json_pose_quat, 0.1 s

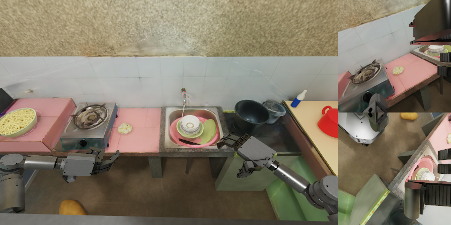R 416 -282 274, 5 18 -98, -98 -16 -8, 123, tips -60 -29 152, -102 -169 146, -78 -189 142, -6 -90 64. L 447 378 254, 83 31 -46, 32 -95 -7, 129, tips -62 47 147, -95 192 126, -74 219 119, -11 105 32. Base. Head 0 45. Camera 57 -2 946, 70 3 -72, 2 -100 -1
{"right": {"position": [0.416, -0.282, 0.274], "rotation": [0.083, -0.760, 0.644, 0.039], "gripper": 0.123, "thumb": [-0.060, -0.029, 0.152], "index": [-0.102, -0.169, 0.146], "middle": [-0.078, -0.189, 0.142], "ring": [-0.006, -0.090, 0.064]}, "left": {"position": [0.447, 0.378, 0.254], "rotation": [0.113, -0.846, -0.120, -0.508], "gripper": 0.129, "thumb": [-0.062, 0.047, 0.147], "index": [-0.095, 0.192, 0.126], "middle": [-0.074, 0.219, 0.119], "ring": [-0.011, 0.105, 0.032]}, "base": [0.000, 0.000, 0.000], "head": [0.000, 0.781]}

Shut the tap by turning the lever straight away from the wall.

{"right": {"thumb": [-0.060, -0.028, 0.152], "index": [-0.103, -0.169, 0.146], "middle": [-0.079, -0.190, 0.142]}, "left": {"rotation": [0.113, -0.846, -0.119, -0.508]}, "base": [0.010, 0.000, 0.000]}
